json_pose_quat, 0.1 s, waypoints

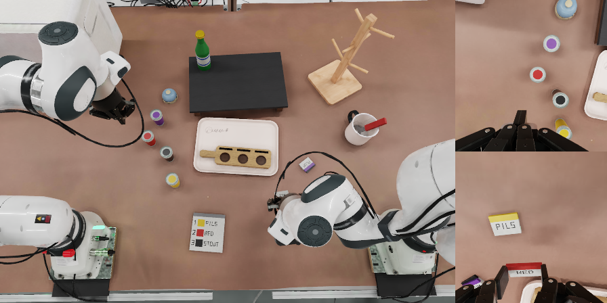R 101 -144 76, 38 4 -92, -15 99 -3, 45. L 301 346 261, 0 0 -100, 13 -99 0, 1. Camera -96 26 1037, 35 1 -94, -1 -100 -2
{"right": {"position": [0.101, -0.144, 0.076], "rotation": [0.196, -0.078, 0.977, 0.002], "gripper": 0.045}, "left": {"position": [0.301, 0.346, 0.261], "rotation": [0.000, -0.998, -0.067, 0.001], "gripper": 0.001}}

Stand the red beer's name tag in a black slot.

{"right": {"position": [0.143, -0.110, 0.083], "rotation": [0.060, -0.048, 0.997, -0.021], "gripper": 0.005}, "left": {"rotation": [0.001, -0.998, -0.065, 0.002], "gripper": 0.000}}
